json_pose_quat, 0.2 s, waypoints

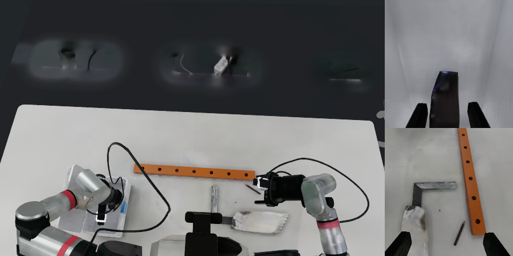R 297 -233 203, 11 64 -76, 99 -10 6, 86. L 268 382 54, 0 0 -100, 5 100 0, 47. Camera 27 6 1352, 42 3 -91, 4 -100 -1
{"right": {"position": [0.297, -0.233, 0.203], "rotation": [0.210, -0.691, -0.636, -0.272], "gripper": 0.086}, "left": {"position": [0.268, 0.382, 0.054], "rotation": [0.002, 0.024, 1.000, 0.000], "gripper": 0.047}}

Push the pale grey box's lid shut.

{"left": {"position": [0.266, 0.382, 0.098], "rotation": [-0.006, 0.027, 1.000, 0.001], "gripper": 0.048}}
